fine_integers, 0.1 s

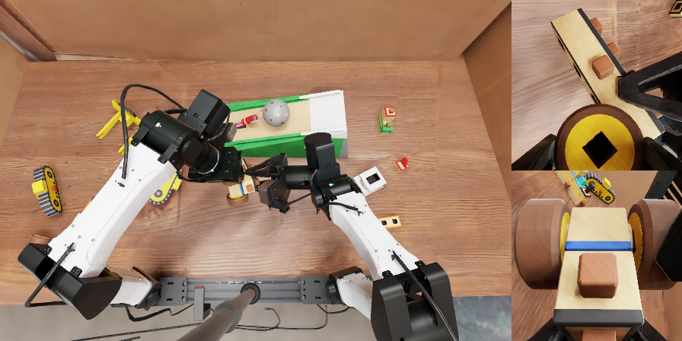R 263 -23 181, 11 94 -32, 67 17 72, 31. L 256 23 227, 0 -37 -93, -10 -92 37, 51. Camera 53 -33 850, 33 0 -95, -1 -100 0
26251,-2253,18111,-9175,-21231,-15833,3125,25648,2269,22692,27550,-1388,262,5128

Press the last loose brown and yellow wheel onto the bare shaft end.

27123,-2244,19311,-9058,-21339,-16439,0,24315,2625,22096,27953,-1126,-687,932
